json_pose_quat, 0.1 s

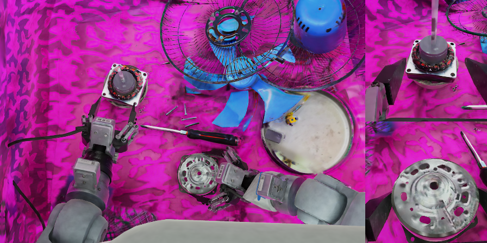R 217 5 38, 21 76 -61, 96 -27 0, 93. L 353 179 106, 87 -13 -47, -14 -99 0, 70. Camera 110 33 1202, 19 1 -98, 4 -100 0
{"right": {"position": [0.217, 0.005, 0.038], "rotation": [0.267, -0.715, -0.543, -0.351], "gripper": 0.093}, "left": {"position": [0.353, 0.179, 0.106], "rotation": [0.036, 0.855, -0.063, 0.513], "gripper": 0.070}}

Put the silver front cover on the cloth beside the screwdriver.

{"right": {"position": [0.213, 0.003, 0.025], "rotation": [0.267, -0.716, -0.544, -0.348], "gripper": 0.074}, "left": {"position": [0.352, 0.180, 0.104], "rotation": [0.035, 0.856, -0.064, 0.512]}}
